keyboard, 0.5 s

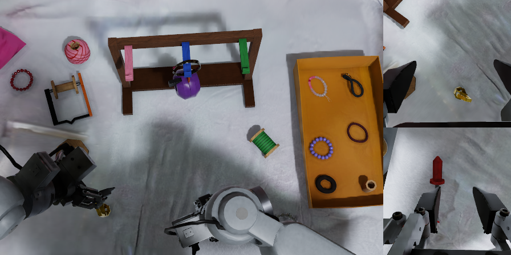R 25 1133 171, -15 98 14, -37 -18 91, 38. L -187 1037 248, 43 82 38, 66 0 -75, 88. Camera 1229, 0 95 32, 100 0 0

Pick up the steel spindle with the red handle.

R> d2 f11 s17 k6 e2 j1 x1
